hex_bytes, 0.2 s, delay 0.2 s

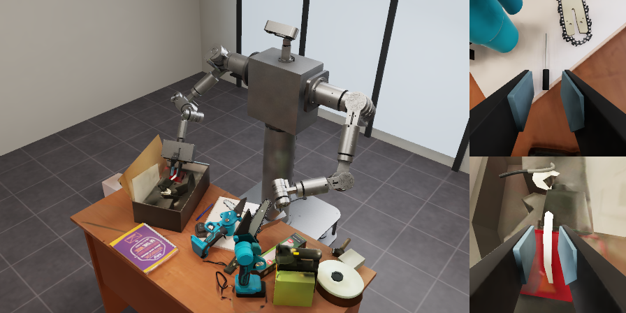R -279 1221 1642, -17 81 -56, -96 0 29, 24. L 82 1278 1323, -33 86 38, 83 8 54, 29. Camera 1330, 0 56 83, 100 0 0

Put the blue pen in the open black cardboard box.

8F96587CF6F894093EB0D8077F585C80580E801FFF
